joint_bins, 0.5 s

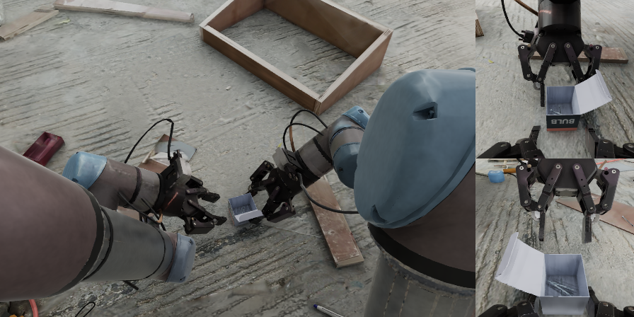R joints 78 -62 114 -116 -47 56, 498 -21 19, -18 72 -67, 97 24 0, 56. L joints 73 -63 131 -184 -130 -128, 483 53 49, 13 -71 -69, -98 -20 1, 55. Camera 59 38 759, 62 -4 -78, -7 -100 0

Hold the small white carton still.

128 128 128 128 128 128 136 120 111 127 154 150 121 36
